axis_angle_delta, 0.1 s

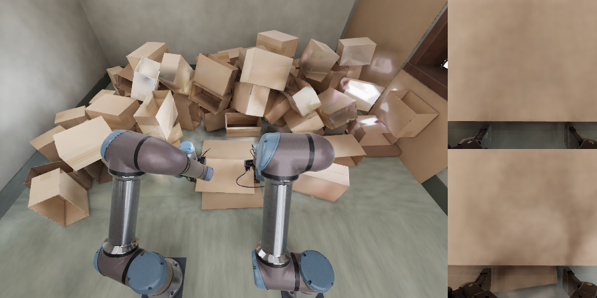R 571 -185 7, 9 -1 -100, 99 -7 9, 87. L 597 222 5, 9 0 -100, -99 7 -9, 88. Camera -100 6 1046, 66 2 -75, -1 -100 -3

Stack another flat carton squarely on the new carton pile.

right position: -0.2 0.0 -0.2; rotation: 0.43 0.90 0.06 0.2; gripper: 8.7
left position: 0.0 -0.1 -0.1; rotation: 0.86 0.40 0.31 0.1
